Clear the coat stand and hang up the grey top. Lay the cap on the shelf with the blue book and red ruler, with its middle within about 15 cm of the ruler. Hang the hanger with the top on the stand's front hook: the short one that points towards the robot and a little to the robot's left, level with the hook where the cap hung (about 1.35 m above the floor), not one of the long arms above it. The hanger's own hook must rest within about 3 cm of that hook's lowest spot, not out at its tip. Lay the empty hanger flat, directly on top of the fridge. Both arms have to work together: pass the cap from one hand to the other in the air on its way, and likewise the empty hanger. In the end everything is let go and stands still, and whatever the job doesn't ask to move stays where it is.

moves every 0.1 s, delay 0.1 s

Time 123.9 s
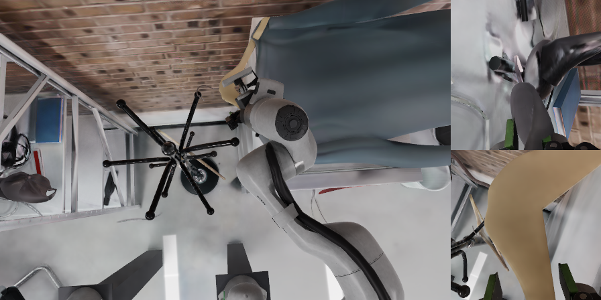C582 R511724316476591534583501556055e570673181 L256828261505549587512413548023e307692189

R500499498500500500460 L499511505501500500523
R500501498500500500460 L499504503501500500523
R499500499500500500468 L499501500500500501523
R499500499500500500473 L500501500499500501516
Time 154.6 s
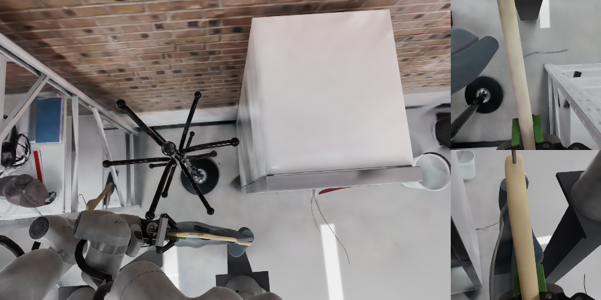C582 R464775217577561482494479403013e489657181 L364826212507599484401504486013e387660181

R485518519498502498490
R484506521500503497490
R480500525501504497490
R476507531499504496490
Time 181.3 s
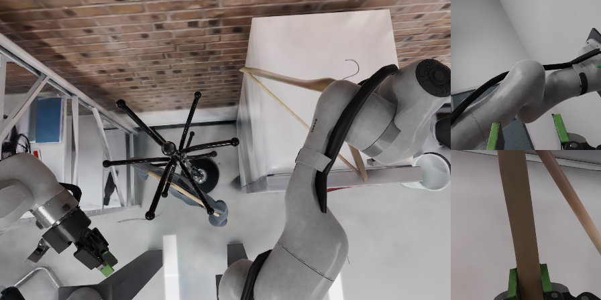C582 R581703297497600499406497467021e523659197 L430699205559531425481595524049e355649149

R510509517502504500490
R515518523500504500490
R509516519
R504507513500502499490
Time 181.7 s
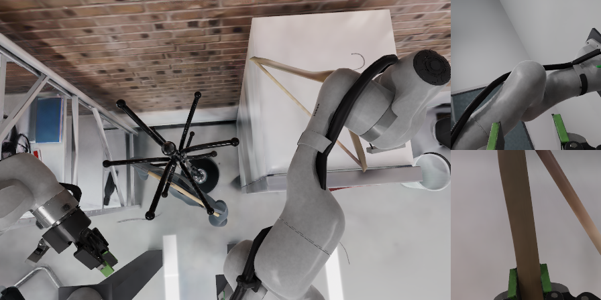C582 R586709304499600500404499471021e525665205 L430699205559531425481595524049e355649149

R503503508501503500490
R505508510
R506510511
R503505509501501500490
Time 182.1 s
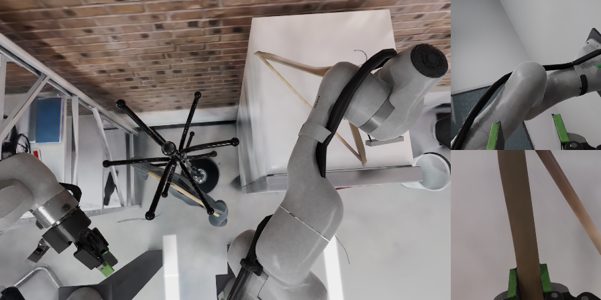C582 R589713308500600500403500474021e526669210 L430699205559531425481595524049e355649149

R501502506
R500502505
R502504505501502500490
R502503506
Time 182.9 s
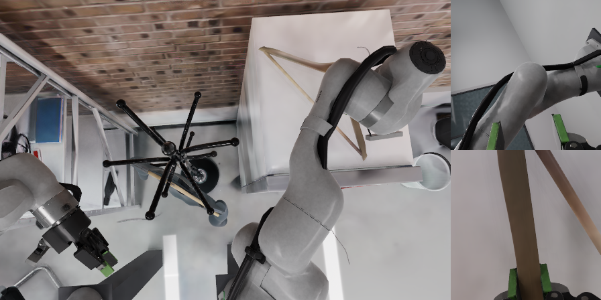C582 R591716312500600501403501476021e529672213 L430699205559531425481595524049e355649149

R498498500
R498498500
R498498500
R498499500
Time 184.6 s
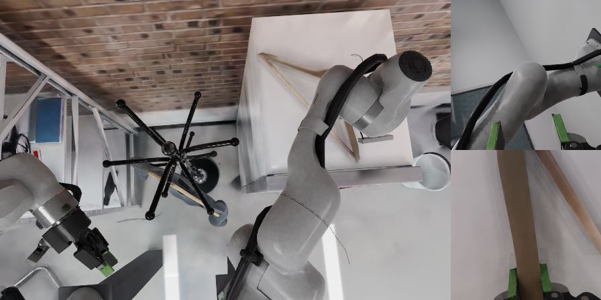C582 R591728312499600500403499477021e526671213 L430699205559531425481595524049e355649149

R501502500500500499526
R501499500500500500526
R501500500499500500516
R501501500499500500507
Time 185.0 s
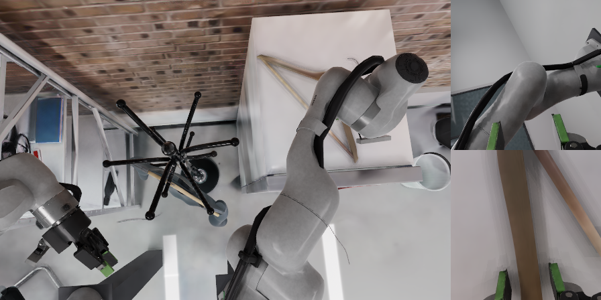C582 R591729312499600500403499477044e526671212 L430699205559531425481595524049e355649149

hold
hold
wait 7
R500478500
R500455500
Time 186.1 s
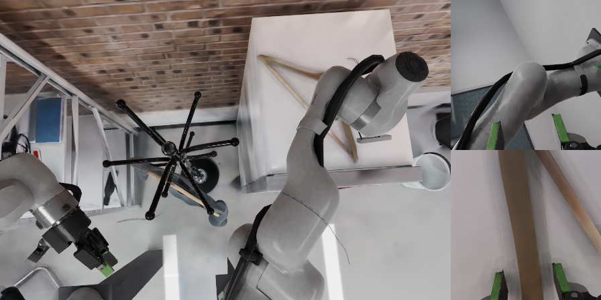C582 R591728312499600500403499477047e527672213 L430699205559531425481595524049e355649149

R500441499501500499500
R501446499502500499500
R500474501
R500493501
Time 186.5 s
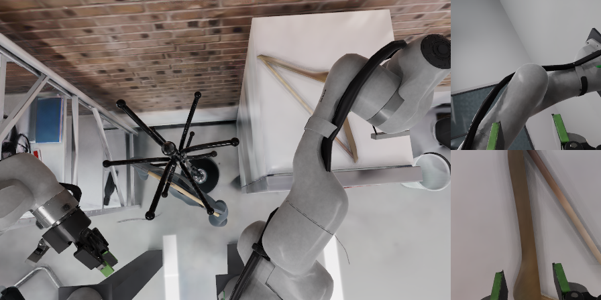C582 R591707312500600502403501477047e532674214 L430699205559531425481595524049e355649149

R501505502
R500501502
hold
hold
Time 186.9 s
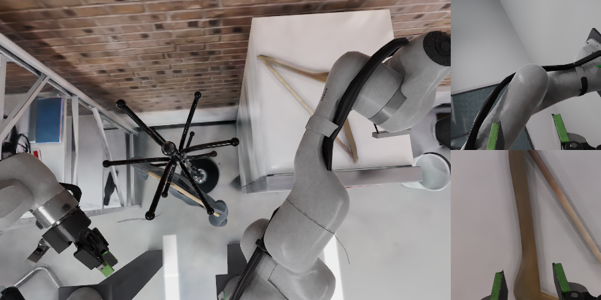C582 R591707312500600502403501477047e533675215 L430699205559531425481595524049e355649149

hold
hold
hold
hold
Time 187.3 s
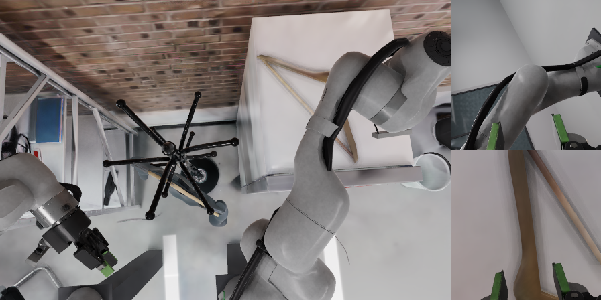C582 R591707312500600502403501477047e533675214 L430699205559531425481595524049e355649149

hold
hold
hold
hold
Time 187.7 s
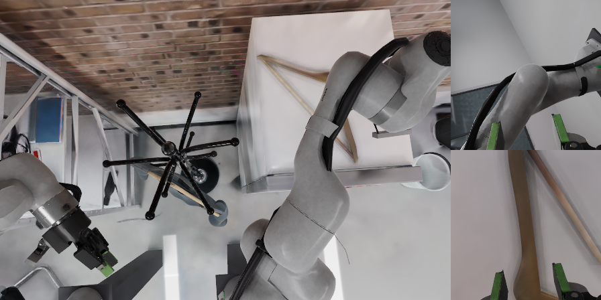C582 R591707312500600502403501477047e533675214 L430699205559531425481595524049e355649149

hold
hold
hold
hold
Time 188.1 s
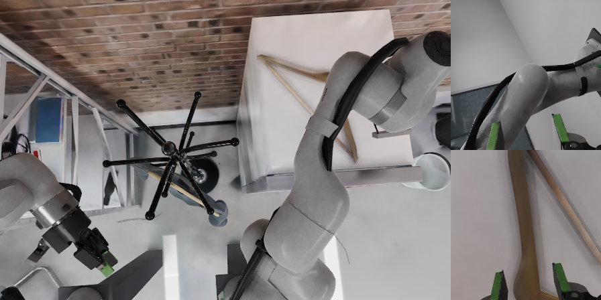C582 R591707312500600502403501477047e533675214 L430699205559531425481595524049e355649149

done
